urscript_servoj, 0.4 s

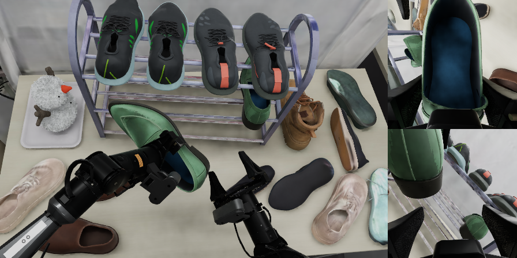R joints 44 57 -10 33 -51 -75, 261 -160 277, 92 38 6, 21 -63 75, 99. L joints -44 87 -81 -8 46 106, 283 -11 318, 44 -56 -70, -38 59 -71, 84. Camera -3 6 1046, 43 -10 -90, -5 -99 9
servoj([0.7663, 0.9869, -0.1806, 0.5793, -0.8847, -1.3045]) # right
rq_move(2) # right
servoj([-0.7627, 1.5162, -1.4071, -0.1368, 0.7972, 1.8445]) # left
rq_move(41) # left

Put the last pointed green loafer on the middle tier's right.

servoj([0.8681, 0.9459, -0.1217, 0.4656, -0.9312, -1.3736]) # right
rq_move(1) # right
servoj([-0.7697, 1.5153, -1.4096, -0.1203, 0.7810, 1.8311]) # left
rq_move(146) # left
